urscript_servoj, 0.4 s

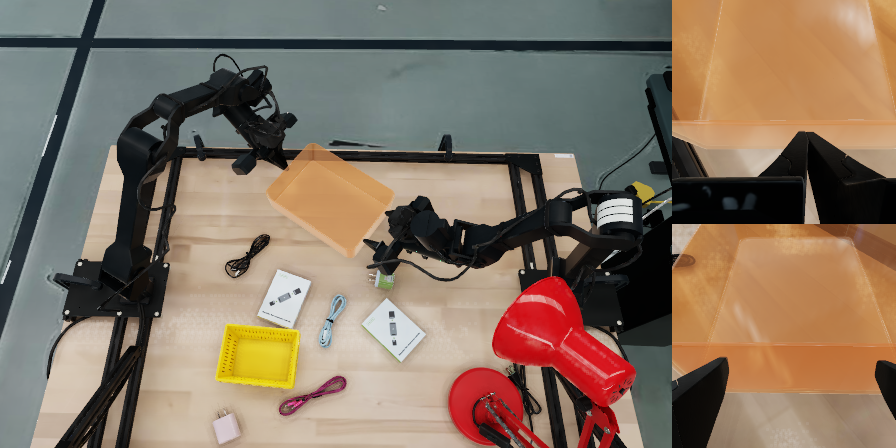R joints -12 97 32 31 19 12, 144 -76 69, 49 69 -52, 82 -58 0, 79. L joints 62 129 98 -64 45 98, 302 151 69, -39 -58 -71, -82 57 -1, 0. Camera -306 21 1031, 43 0 -90, 2 -100 1
servoj([-0.2132, 1.6957, 0.5634, 0.5426, 0.3355, 0.2085]) # right
rq_move(3) # right
servoj([1.0776, 2.2545, 1.7164, -1.1148, 0.7807, 1.7030]) # left
rq_move(255) # left

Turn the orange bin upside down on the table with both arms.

servoj([-0.2184, 1.6085, 0.5580, 0.5311, 0.3294, 0.1878]) # right
rq_move(1) # right
servoj([1.0659, 2.2095, 1.7228, -1.1637, 0.8339, 1.6951]) # left
